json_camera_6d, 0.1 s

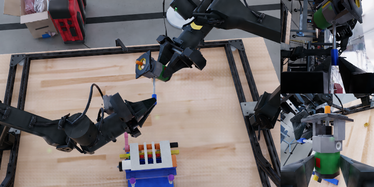R 60 -62 689, -65 76 6, -41 -41 81, 40. L 30 25 636, 85 -51 11, -13 -42 -90, 11. Camera 904, -1 -44 -90
{"right": {"position": [0.060, -0.062, 0.689], "rotation": [-0.643, -0.499, -0.582, -0.412, -0.415, 0.811], "gripper": 0.040}, "left": {"position": [0.030, 0.025, 0.636], "rotation": [-0.509, -0.750, 0.422, -0.135, -0.415, -0.900], "gripper": 0.011}}

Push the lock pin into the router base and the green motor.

{"right": {"position": [0.060, -0.062, 0.689], "rotation": [-0.642, -0.499, -0.582, -0.412, -0.415, 0.811], "gripper": 0.000}, "left": {"position": [0.030, 0.022, 0.637], "rotation": [-0.505, -0.750, 0.428, -0.138, -0.420, -0.897], "gripper": 0.000}}
